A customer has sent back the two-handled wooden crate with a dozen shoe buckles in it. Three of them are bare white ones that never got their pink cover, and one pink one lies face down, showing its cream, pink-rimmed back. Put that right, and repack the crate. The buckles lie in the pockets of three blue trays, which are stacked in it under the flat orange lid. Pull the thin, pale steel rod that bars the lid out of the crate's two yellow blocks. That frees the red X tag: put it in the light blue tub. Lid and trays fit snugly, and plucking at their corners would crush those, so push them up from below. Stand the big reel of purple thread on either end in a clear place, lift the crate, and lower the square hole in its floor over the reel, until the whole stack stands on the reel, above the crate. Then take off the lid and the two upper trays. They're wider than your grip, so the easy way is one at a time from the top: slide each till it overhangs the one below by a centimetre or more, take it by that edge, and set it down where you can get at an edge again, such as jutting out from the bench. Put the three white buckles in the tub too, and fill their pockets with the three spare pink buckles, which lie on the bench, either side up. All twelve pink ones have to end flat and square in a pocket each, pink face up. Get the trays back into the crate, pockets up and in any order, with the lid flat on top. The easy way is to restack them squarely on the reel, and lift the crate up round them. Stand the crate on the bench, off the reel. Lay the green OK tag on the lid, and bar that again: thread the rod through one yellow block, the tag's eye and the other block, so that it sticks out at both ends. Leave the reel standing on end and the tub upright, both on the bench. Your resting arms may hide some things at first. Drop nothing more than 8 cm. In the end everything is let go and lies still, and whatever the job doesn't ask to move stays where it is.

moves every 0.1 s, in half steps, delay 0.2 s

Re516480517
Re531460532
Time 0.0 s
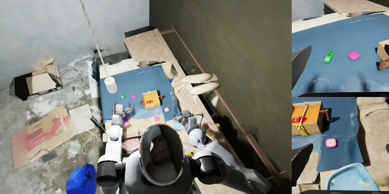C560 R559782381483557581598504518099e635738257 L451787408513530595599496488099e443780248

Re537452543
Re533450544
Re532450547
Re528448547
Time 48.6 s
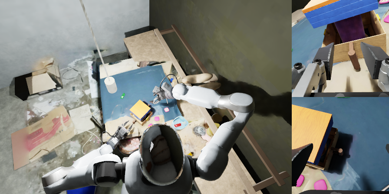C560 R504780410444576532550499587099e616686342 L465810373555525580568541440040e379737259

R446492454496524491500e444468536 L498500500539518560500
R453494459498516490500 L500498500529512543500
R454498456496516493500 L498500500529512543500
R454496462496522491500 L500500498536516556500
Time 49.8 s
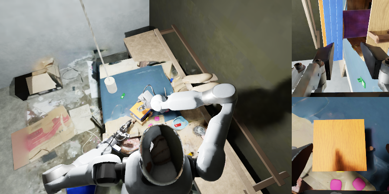C560 R488779395462583540571498571099e597677353 L467807374558517579491599485040e379737262

L496478511512508489500
L498488509507506494500
Re493480497 L499492506505504497500
Re491478498 L501486506507506494500
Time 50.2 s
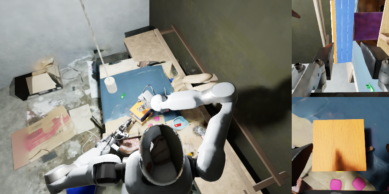C560 R488778395463583541570497571099e595674353 L467803375564508576497600492040e380740263

L501484506509506492500
L499486506509506494500
L501488506509506494500
L501492504505504497500
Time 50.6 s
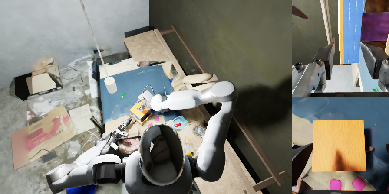C560 R488778395463583541570497571099e594672353 L468800376567501574502600497040e381742264

Re496488499
Re498488498
hold
hold
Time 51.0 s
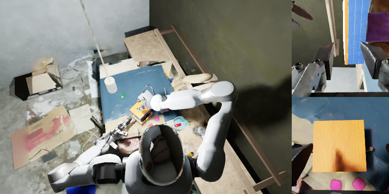C560 R488778396462583541570497571099e594672353 L468799377568498573503600500040e382743265

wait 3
R497528507496498509492
R497558515491498516492
R507564515488500513494
R505562515490500512500
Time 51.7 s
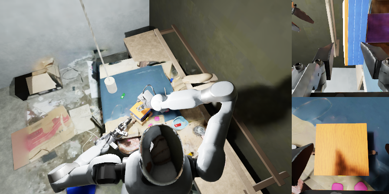C560 R486782397457582538569503572093e595675353 L468799376568498573503600500040e382743265

R498564519491500516500
R505554513492502510500
R506544507
R498536502
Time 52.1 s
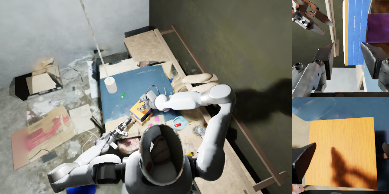C560 R487794399450580532568514572091e596683354 L468799376568498573503600500040e382743265

R499528496
R501514496
R492502489
R484502483
